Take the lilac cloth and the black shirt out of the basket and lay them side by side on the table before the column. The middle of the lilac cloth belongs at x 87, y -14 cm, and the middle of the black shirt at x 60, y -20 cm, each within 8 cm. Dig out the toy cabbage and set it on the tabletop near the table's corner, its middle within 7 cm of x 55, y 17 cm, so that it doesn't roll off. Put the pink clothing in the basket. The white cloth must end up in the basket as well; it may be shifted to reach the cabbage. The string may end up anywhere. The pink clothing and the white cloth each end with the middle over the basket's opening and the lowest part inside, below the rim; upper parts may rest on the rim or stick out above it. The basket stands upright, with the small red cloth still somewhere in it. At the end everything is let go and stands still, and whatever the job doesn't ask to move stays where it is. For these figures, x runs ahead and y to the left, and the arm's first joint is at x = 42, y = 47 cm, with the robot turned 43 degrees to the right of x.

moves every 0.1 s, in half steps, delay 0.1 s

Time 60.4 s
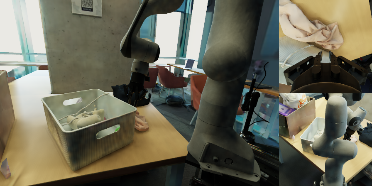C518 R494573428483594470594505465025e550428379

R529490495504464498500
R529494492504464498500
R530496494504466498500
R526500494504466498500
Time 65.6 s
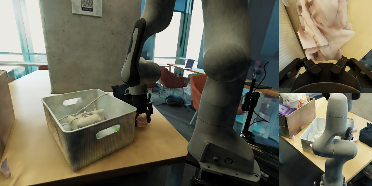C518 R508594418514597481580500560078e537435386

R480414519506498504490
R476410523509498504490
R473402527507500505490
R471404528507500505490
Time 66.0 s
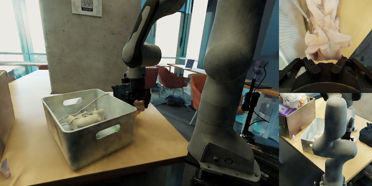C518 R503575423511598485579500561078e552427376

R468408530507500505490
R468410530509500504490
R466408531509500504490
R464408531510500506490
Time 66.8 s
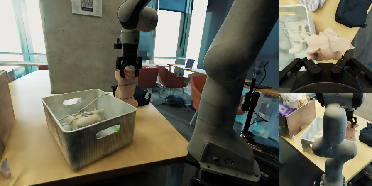C518 R489536436501600498579501561077e569425364

R480400514
R485400510
R488398508
R489396505
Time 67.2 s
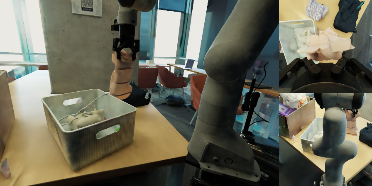C518 R484515440499600500579500562077e572425361

R480400497
R469404491
R452436480
R443464475
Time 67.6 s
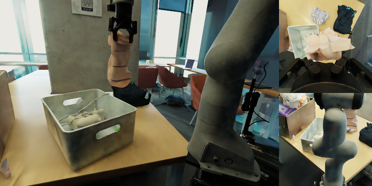C518 R481497439499600501579500562077e572425360

R442484473
R443490471
R444494468
R442504469
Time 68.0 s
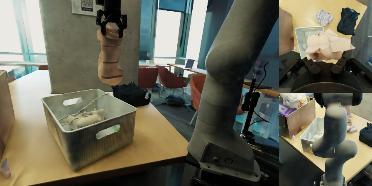C518 R467492432500600500579500562077e566425363

R437504469
R438502471
R439502468
R439504468
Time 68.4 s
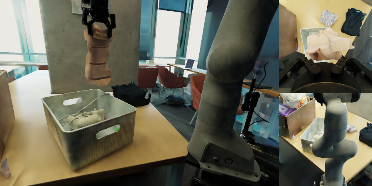C518 R456493426500600500579500562077e560425365

R439504468
R440502470
R440502470
R439504468
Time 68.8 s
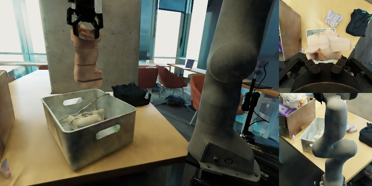C518 R442494418500600500579500562077e552426368

R441504467
R442508469
R443514471
R444518473
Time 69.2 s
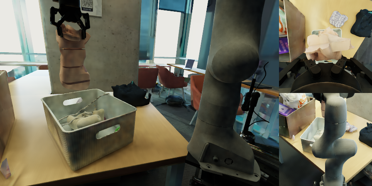C518 R430496411499600500579501562077e543429370

R449532474
R459544480
R465550484
R478556491
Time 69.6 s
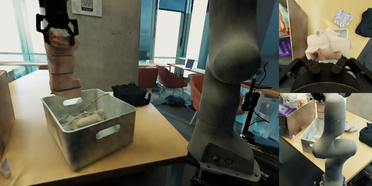C518 R420504406500600500579500562077e535431372

R492562497
R501566502
R504566496
R505564488
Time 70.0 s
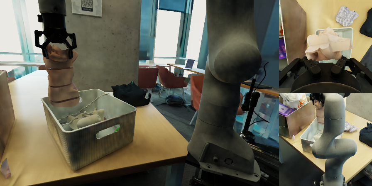C518 R418518404500600500579500562077e532433372

R511562486
R515560481
R522558478
R525554474
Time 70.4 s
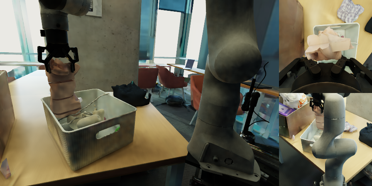C518 R421532401500600500579500562077e532433372

R529550472
R530550471
R530550471
R531552473
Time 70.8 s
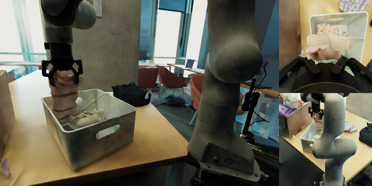C518 R427543395500600500579500562077e534432371

R529552474
R529552474
R529552474
R528552475
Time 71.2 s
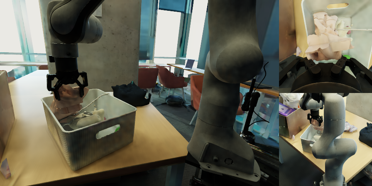C518 R434555389500600500579500562077e534432370

R525550478
R512532487
R507526492
R508524494
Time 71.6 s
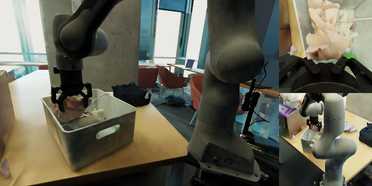C518 R438564385500600500579500562077e533432369

R512530492
R508528494
R504518498
R503514496
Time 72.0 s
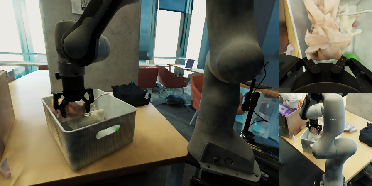C518 R440569383500600500579500562077e531433370

R503512496
R503514496
R504514498
R502510499
